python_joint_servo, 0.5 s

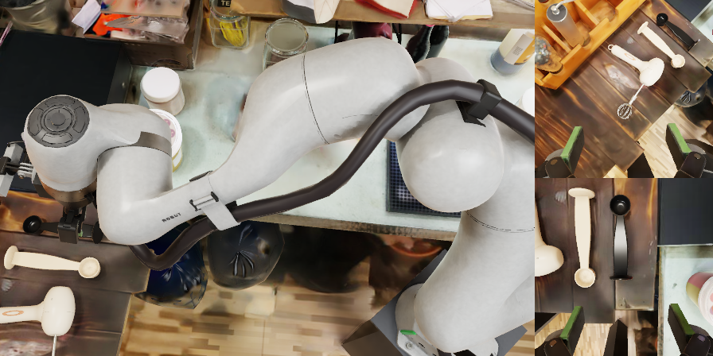R joints -18 32 62 -100 -32 128 12, 569 105 269, 17 20 -97, 69 -72 -2, 91. L joints 5 -62 5 -159 0 127 11, 354 354 406, 50 0 -87, -1 -100 0, 91. Camera 145 32 1100, 28 -24 -93, -65 -76 0
right.servo_j([-0.307, 0.552, 1.085, -1.751, -0.559, 2.238, 0.217])
right.gripper.move(0.091)
left.servo_j([0.085, -1.089, 0.092, -2.783, 0.007, 2.213, 0.188])
left.gripper.move(0.091)

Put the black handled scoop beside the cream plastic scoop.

finish()
